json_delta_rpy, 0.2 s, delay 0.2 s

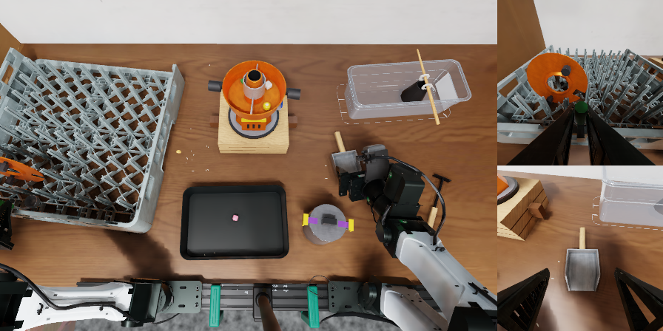R 313 -236 69, 77 16 -62, 20 -98 0, 89. L 195 591 135, 96 -10 -27, -10 -99 2, 14. Camera 64 35 789, 33 1 -94, 1 -100 0

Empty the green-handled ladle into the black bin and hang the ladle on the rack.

{"right": {"grip": 1.00}, "left": {"position": {"x": -0.2, "y": -0.3, "z": -0.6}, "grip": 0.00}}
